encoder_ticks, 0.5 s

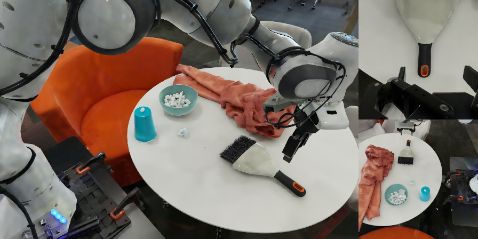R joints -27 40 -7 -87 6 126 52, 592 -389 148, 0 1 -100, 100 1 0, 87. Camera 28 -496 701, 51 54 -67, 72 -69 -1
1737,2500,1963,1055,2112,3485,2636,87

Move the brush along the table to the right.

1748,2493,1952,1047,2109,3490,2642,88
